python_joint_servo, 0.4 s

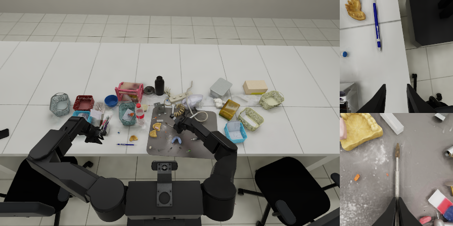R joints -52 22 69 -59 -53 19 44, 559 -76 22, 31 43 -85, 80 -59 0, 4. L joints 77 -61 -94 71 5 -73 18, 404 397 120, -6 -41 -91, -99 15 0, 27. Camera -140 4 1212, 57 -3 -82, -2 -100 3
right.servo_j([-0.911, 0.380, 1.202, -1.035, -0.920, 0.324, 0.770])
right.gripper.move(0.004)
left.servo_j([1.340, -1.070, -1.637, 1.245, 0.090, -1.280, 0.313])
left.gripper.move(0.027)

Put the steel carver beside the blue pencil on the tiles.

right.servo_j([-0.927, 0.409, 1.178, -1.095, -0.948, 0.323, 0.809])
right.gripper.move(0.000)
left.gripper.move(0.029)
